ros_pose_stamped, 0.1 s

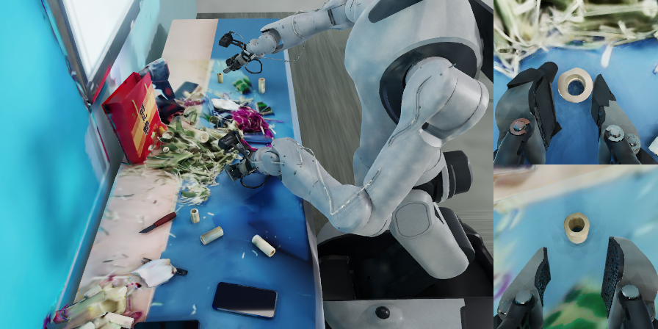R 463 -660 72, 72 -26 -64, -34 -94 0, 41. L 432 -62 35, 59 -49 -65, -64 -77 0, 23. Camera 388 916 942, 0 -74 -67, -100 1 -1
right_pose: {position: {x: 0.4634, y: -0.6603, z: 0.0718}, orientation: {x: 0.893, y: -0.157, z: 0.416, w: 0.073}}
right_gripper: {position: 0.0408}
left_pose: {position: {x: 0.4325, y: -0.0618, z: 0.0350}, orientation: {x: 0.853, y: -0.308, z: 0.395, w: 0.143}}
left_gripper: {position: 0.0233}

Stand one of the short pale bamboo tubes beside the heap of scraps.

right_pose: {position: {x: 0.4633, y: -0.6605, z: 0.0719}, orientation: {x: 0.893, y: -0.156, z: 0.416, w: 0.073}}
right_gripper: {position: 0.0402}
left_pose: {position: {x: 0.4322, y: -0.0629, z: 0.0313}, orientation: {x: 0.853, y: -0.310, z: 0.395, w: 0.143}}
left_gripper: {position: 0.0155}
